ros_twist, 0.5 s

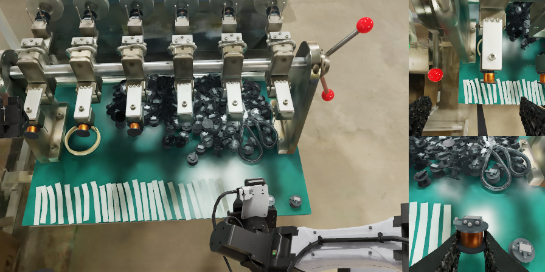R 203 -107 56, 85 4 -53, 5 -100 0, 25. L 277 351 296, 45 -2 -89, 1 -100 2, 94. Camera -76 4 841, 49 -3 -87, -5 -100 1

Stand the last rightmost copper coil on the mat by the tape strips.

right_twist: {linear: {x: -0.009, y: -0.027, z: -0.100}, angular: {x: -0.16, y: 0.03, z: 0.02}}
right_gripper: {position: 0.014}
left_twist: {linear: {x: 0.000, y: 0.000, z: 0.000}, angular: {x: 0.00, y: 0.00, z: 0.00}}
left_gripper: {position: 0.094}
